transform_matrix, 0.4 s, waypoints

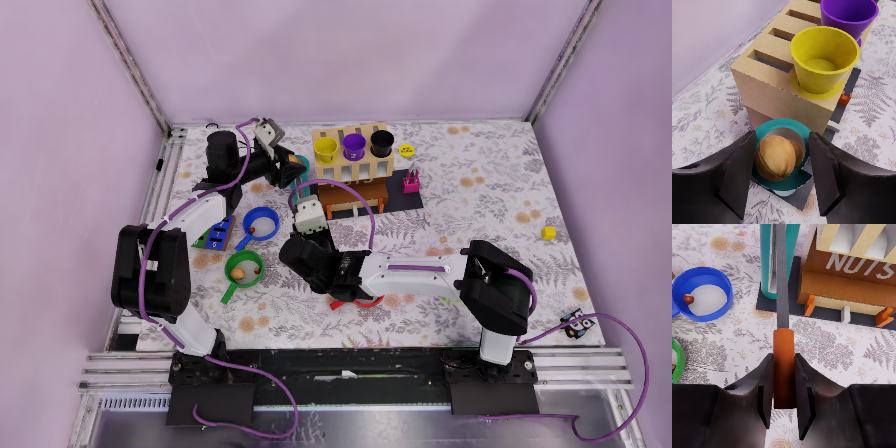R 267 81 165, 91 19 -36, 25 -96 11, 18. L 437 126 214, 58 -79 -19, -81 -59 -1, 46. Camera -180 15 967, 50 2 -86, 0 -100 -2
right matrix: 0.321 0.248 0.914 0.267 0.193 -0.962 0.194 0.081 0.927 0.114 -0.357 0.165; gripper: 0.018
left matrix: 0.108 -0.809 0.577 0.437 -0.162 -0.587 -0.793 0.126 0.981 -0.008 -0.194 0.214; gripper: 0.046

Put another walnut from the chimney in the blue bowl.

right gripper: 0.000
left matrix: 0.109 -0.815 0.569 0.433 -0.154 -0.579 -0.800 0.125 0.982 0.000 -0.189 0.216; gripper: 0.060
